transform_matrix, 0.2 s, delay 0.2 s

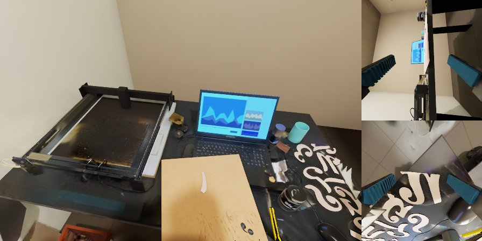R 314 -673 34, 1 1 -100, -62 78 0, 92. L 218 89 12, 72 -68 10, 12 -2 -99, 92. Base. Camera 152 4 687, 75 1 -66, 1 -100 1
right matrix: -0.784 -0.621 0.011 0.314 -0.621 0.784 0.007 -0.673 -0.013 -0.002 -1.000 0.034; gripper: 0.092
left matrix: -0.680 0.116 0.724 0.218 -0.730 -0.023 -0.683 0.089 -0.062 -0.993 0.100 0.012; gripper: 0.092
base: 0.000 0.000 0.000

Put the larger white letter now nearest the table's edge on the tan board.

right matrix: -0.784 -0.620 0.012 0.313 -0.620 0.784 0.005 -0.675 -0.013 -0.004 -1.000 0.032
left matrix: -0.679 0.116 0.725 0.218 -0.731 -0.024 -0.682 0.089 -0.062 -0.993 0.101 0.012
base: 0.000 0.000 0.001
